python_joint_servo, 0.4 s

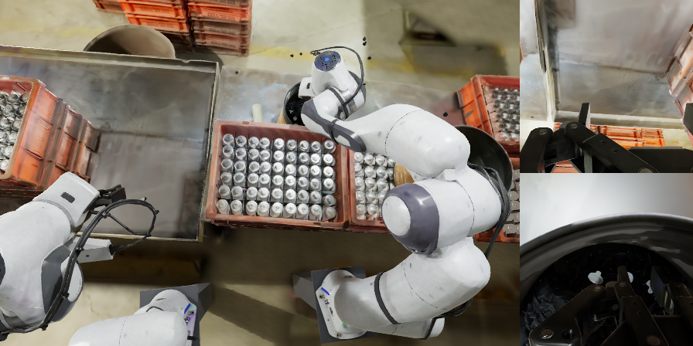R joints -14 25 20 -107 -32 128 -91, 635 -325 102, 4 -28 -96, -92 -39 8, 27. L joints 2 -63 8 -161 6 126 4, 349 361 360, 48 1 -88, 1 100 2, 88. Camera 169 27 1027, 27 -8 -96, -10 -99 5
right.servo_j([-0.252, 0.445, 0.343, -1.868, -0.557, 2.227, -1.581])
right.gripper.move(0.027)
left.servo_j([0.033, -1.108, 0.133, -2.803, 0.105, 2.207, 0.069])
left.gripper.move(0.088)

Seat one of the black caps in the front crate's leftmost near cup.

right.servo_j([-0.247, 0.476, 0.334, -1.851, -0.568, 2.259, -1.560])
